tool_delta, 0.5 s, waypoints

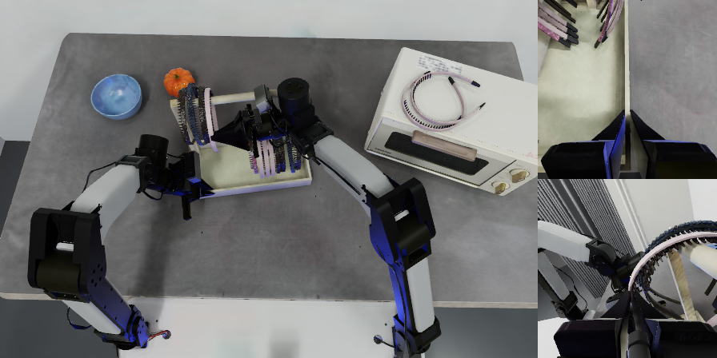R -116 710 383, -98 9 -17, -11 43 89, 2. L -153 896 329, 64 77 8, 13 -1 -99, 5. Camera 929, -1 93 38, 100 1 0

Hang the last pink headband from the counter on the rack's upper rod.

R500500500500499500535 L500500500500500500495
